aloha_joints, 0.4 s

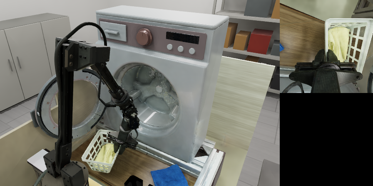R joints -2 13 47 26 38 -45, 216 29 85, -9 24 -97, -35 90 26, 7. Camera -186 -326 599, 72 49 -50, 56 -83 0
[-0.043, 0.235, 0.814, 0.450, 0.663, -0.793, 0.12]

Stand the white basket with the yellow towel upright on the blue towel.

[-0.060, 0.227, 0.813, 0.442, 0.675, -0.799, 0.00]
